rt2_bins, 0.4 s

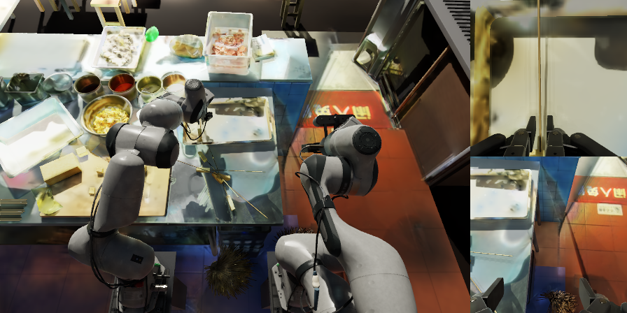R 350 -356 397, 48 0 -88, 4 -100 3, 89. L 731 113 38, 20 0 -98, 5 -100 1, 17. Camera -184 -33 1255, 50 -2 -86, 0 -100 3

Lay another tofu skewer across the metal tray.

0 128 128 128 128 128 128 1 129 128 164 129 128 127 207
